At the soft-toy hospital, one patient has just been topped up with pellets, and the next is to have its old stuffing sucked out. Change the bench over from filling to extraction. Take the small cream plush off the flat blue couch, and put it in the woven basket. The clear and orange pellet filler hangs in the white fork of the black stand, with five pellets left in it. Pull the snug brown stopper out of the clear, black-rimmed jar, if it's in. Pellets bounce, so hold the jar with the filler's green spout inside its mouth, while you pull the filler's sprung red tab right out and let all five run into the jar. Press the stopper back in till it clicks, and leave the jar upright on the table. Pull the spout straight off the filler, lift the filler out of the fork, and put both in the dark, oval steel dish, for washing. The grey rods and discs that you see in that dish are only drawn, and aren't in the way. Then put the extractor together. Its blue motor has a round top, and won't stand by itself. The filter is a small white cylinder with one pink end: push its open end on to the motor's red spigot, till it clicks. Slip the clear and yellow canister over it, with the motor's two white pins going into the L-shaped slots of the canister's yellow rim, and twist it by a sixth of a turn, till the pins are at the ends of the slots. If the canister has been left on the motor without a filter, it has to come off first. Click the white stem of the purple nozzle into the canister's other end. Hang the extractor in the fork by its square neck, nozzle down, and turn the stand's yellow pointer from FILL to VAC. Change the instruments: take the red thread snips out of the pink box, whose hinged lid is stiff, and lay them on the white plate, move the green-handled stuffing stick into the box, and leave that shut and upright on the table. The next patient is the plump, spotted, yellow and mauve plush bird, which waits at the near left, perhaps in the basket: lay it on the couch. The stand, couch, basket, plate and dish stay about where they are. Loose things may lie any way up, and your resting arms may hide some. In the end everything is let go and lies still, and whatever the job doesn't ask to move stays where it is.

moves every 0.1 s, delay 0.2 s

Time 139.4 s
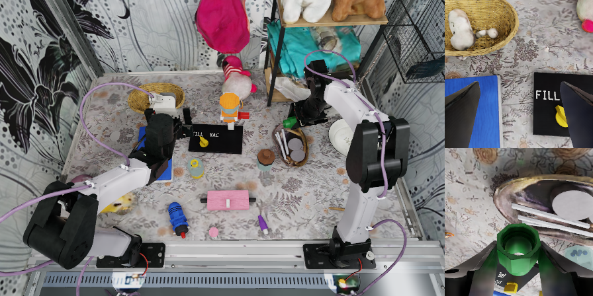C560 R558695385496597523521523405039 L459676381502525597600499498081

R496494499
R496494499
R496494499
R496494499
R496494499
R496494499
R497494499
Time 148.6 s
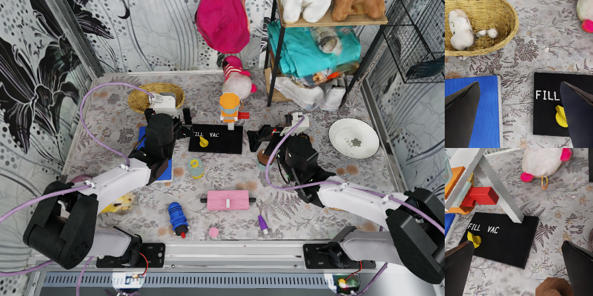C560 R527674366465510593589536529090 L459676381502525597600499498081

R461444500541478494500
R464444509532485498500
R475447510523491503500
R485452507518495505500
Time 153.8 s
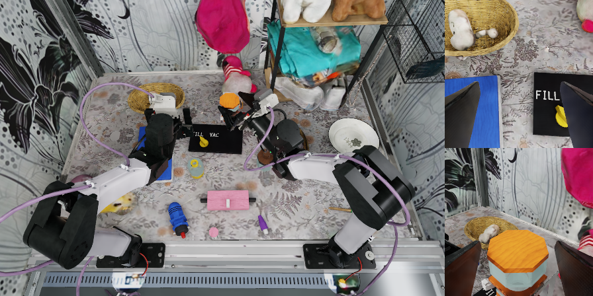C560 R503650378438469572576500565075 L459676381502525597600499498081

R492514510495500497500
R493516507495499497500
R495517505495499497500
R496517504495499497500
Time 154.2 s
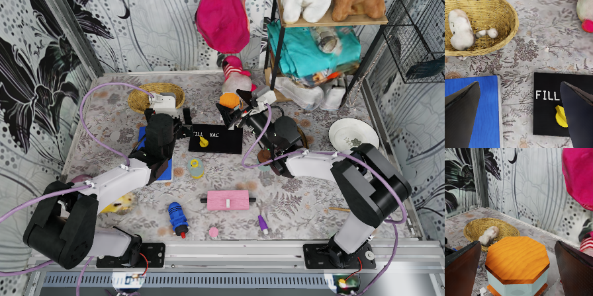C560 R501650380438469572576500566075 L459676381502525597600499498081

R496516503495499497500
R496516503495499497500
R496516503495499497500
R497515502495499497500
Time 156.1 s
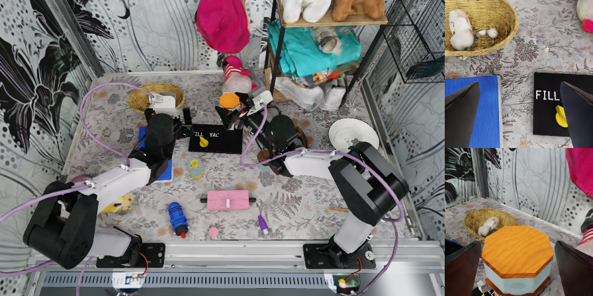C560 R501654380436474573575501566070 L459676381502525597600499498081

R500500501500500500460
R500500501500500501460
R500500501500500501460
hold
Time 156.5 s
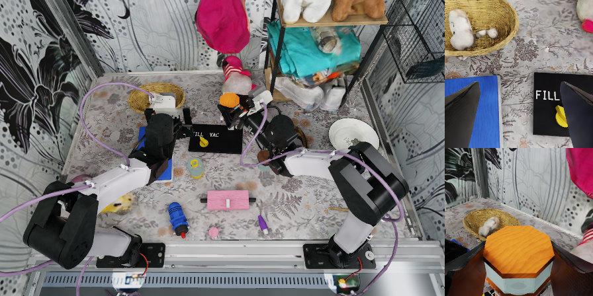C560 R501654380436474573575501566057 L459676381503525597600499498081

hold
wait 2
R500495500
R500490500
R500491500
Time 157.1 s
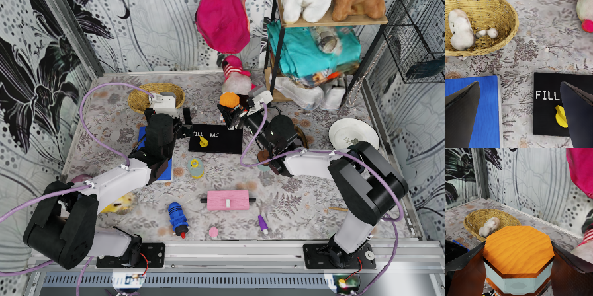C560 R500654380436474573575501566057 L459676381503525597600499498081

R500491500
R501491499
R501491499
R500491499
R500491499
R501491499
R501491499
R501491499
R501491499
R500491499
R501491499
R501491499
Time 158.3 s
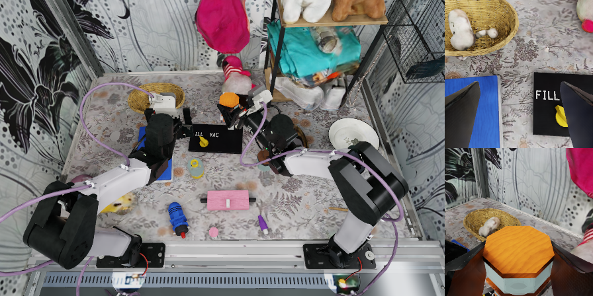C560 R500654381436475573575501566057 L459676381503525597600499498081

R501491499
R501491499
R500491489
R499492480
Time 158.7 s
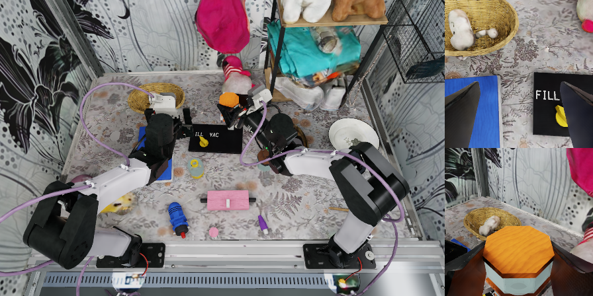C560 R500654381436476573575502566057 L459676381503525597600499498081

R500492471
R501494465
R501496461
R501497462
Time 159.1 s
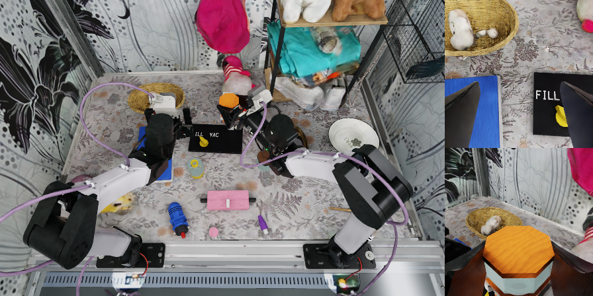C560 R500653377436476573575502566057 L459676381503525597600499498081

R505500463501503499490
R508502465499505497490
R521508476495510493490
R533513489491516489490
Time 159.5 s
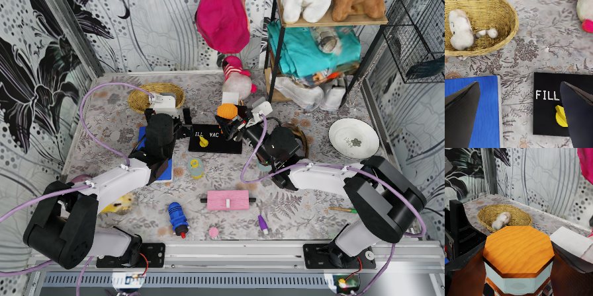C560 R499652367436477573575503567057 L459676381503525597600499498081

R541521499488520486490
R543529503485521483490
R542536504483521481490
R542538504482521480490
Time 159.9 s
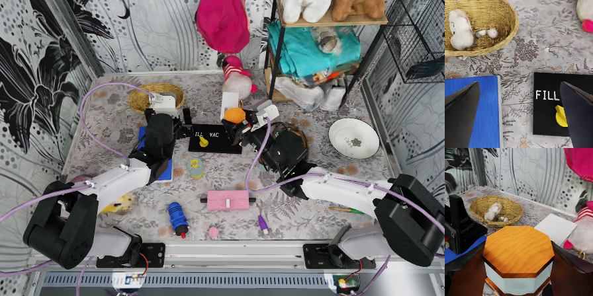C560 R506651364443485581582503558057 L459676381503525597600499498081

R542533505483520481490
R542524507484519483490
R542518508485518485490
R542516509485518487490
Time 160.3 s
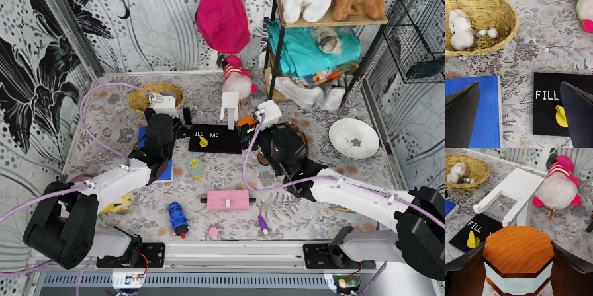C560 R517662364459513590591495542057 L459676381503525597600499498081

R543518510484517488490
R542519509483516488490
R541521511482514489490
R539524511482513489490
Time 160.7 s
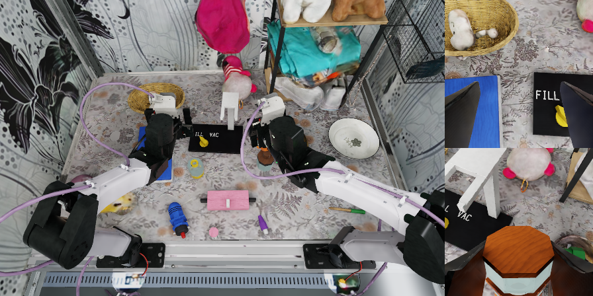C560 R528665367475531592595491529057 L459676381503525597600499498081

R537528512480511490490
R535530510479509490490
R532528510479508491490
R530526510480507492490
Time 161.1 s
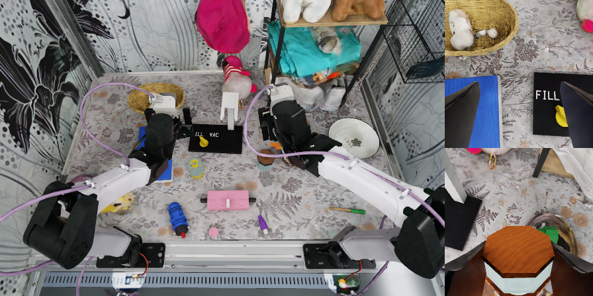C560 R539670372490548587597487519057 L459676381503525597600499498081

R520521505485504494490
R519520503486504494490
R517518502488503495490
R517515505488504495490
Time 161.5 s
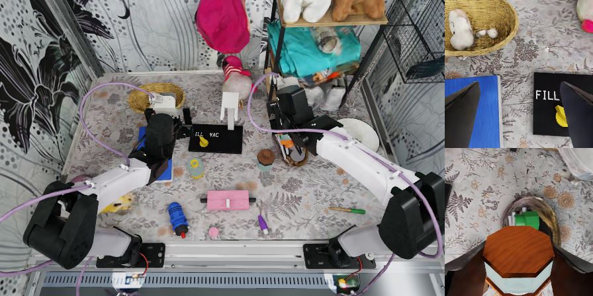C560 R547675375499562578598484514057 L459676381503525597600499498081

R516513505491503496490
R511514502493502496490
R507515500495501497490
R505514501496501497490
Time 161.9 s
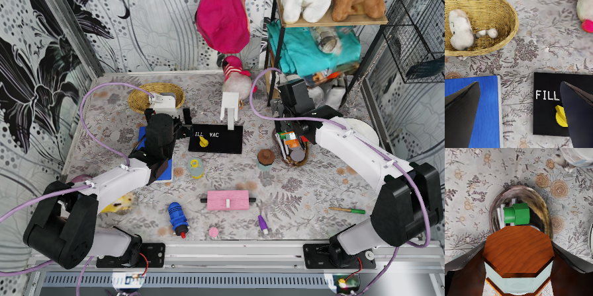C560 R551678376504569572598482512057 L459676381503525597600499498081

R505514503497501498490
R506514503497501498490
R506514503497501498490
R505512503
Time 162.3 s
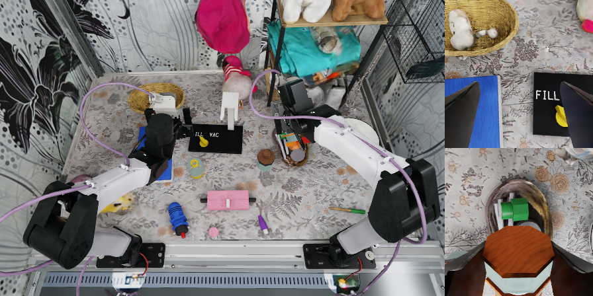C560 R552681376505571570598482512057 L459676381503525597600499498081

R504510502
R503508502
R503506502
R503506502
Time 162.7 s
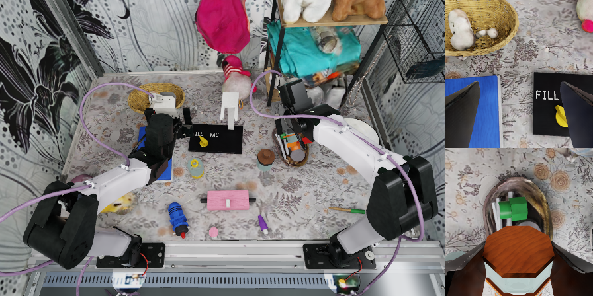C560 R553682376505573569598482512057 L459676381503525597600499498081

R504506502
R503506502
R503506502
R503506502
R503506502
R503506502
R503506501
R502504501
R502502501
R502502501
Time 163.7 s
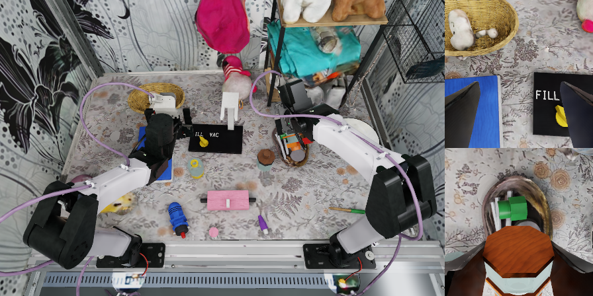C560 R553683376506573568598481512057 L459676381503525597600499498081

R502502501
R501502501
R501502501
R501502501
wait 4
R501502499
R502502499
R502503498
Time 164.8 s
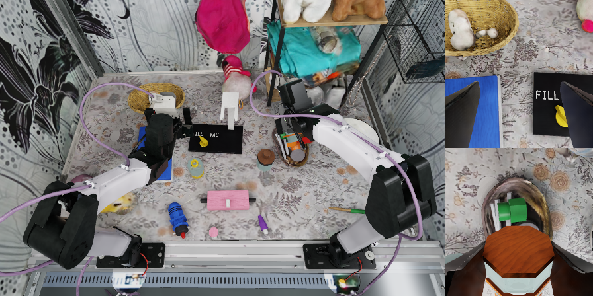C560 R553683377506573569598481512057 L459676381503525597600499498081

R502503498
R502515498
R501528498
R501537497
R500537498
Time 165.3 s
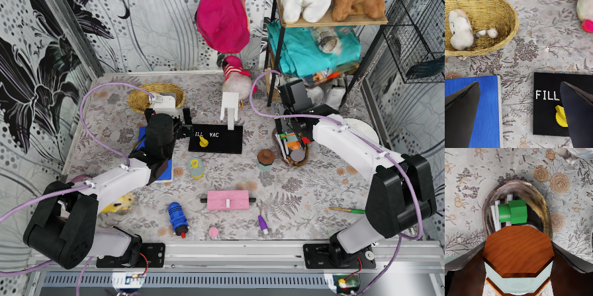C560 R553684377505572569598481512057 L459676381503525597600499498081

R499528500
R498519503
R498514503503500501490
R498512501
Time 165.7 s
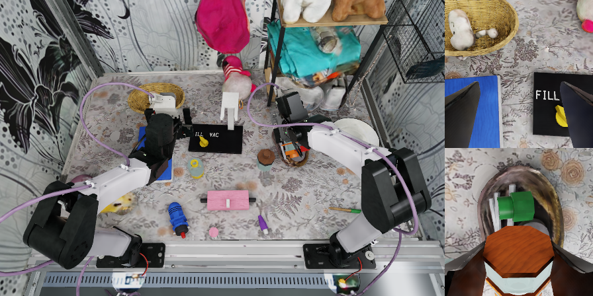C560 R553696376506574567597480512057 L459676381503525597600499498081

R499512500
R499510499
R500510498
R500511498
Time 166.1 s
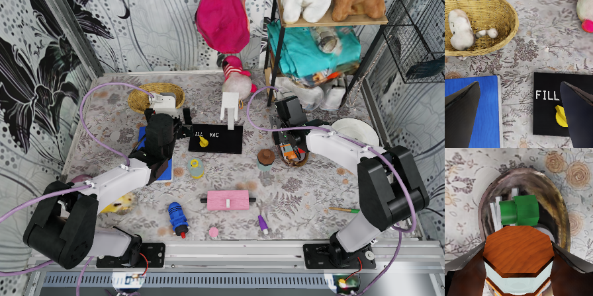C560 R553699377506573569597481512057 L459676381503525597600499498081

R500512497
R500511497
R500508496
R500505497
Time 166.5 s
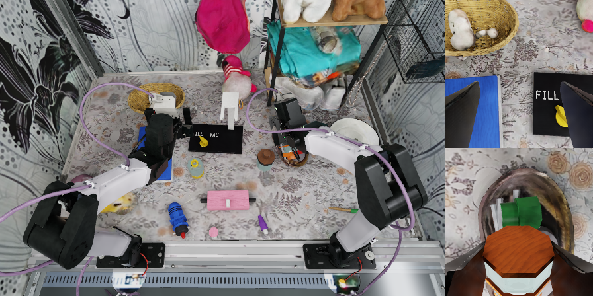C560 R553701377505572569597481512057 L459676381503525597600499498081

R500504497
R500504496
R500504496
R501505495
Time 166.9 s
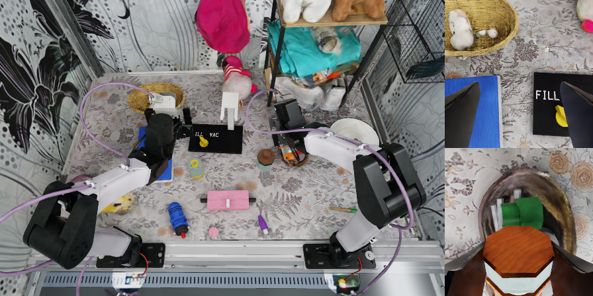C560 R553701378505572569598481512057 L459676381503525597600499498081

R501505495
R501505495
R501504495
R501504496
R501504495
R501504495
R501504495
R501504495
R501504495
R501504496
R501502497
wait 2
